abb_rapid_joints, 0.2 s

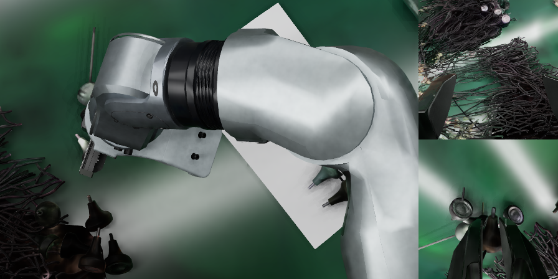R joints -111 -25 104 17 -61 -50 14, 274 2 54, 9 13 -99, -80 60 0, 13. L joints -5 49 55 -42 1 85 -83, 221 288 191, 77 -29 -57, -34 -94 2, 82. Camera 150 -43 717, 13 -6 -99, -30 -95 2
T_ROB_R: MoveAbsJ [-110.6,-25.0,104.3,17.3,-60.6,-50.0,14.5], vmax, fine, tool0;
T_ROB_R: g_MoveTo 13.1;
T_ROB_L: MoveAbsJ [-5.4,48.5,55.1,-42.2,1.2,85.0,-83.4], vmax, fine, tool0;
T_ROB_L: g_MoveTo 81.8;

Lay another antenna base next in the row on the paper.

T_ROB_R: MoveAbsJ [-108.4,-31.1,103.3,10.7,-51.4,-46.7,26.1], vmax, fine, tool0;
T_ROB_R: g_MoveTo 0.0;
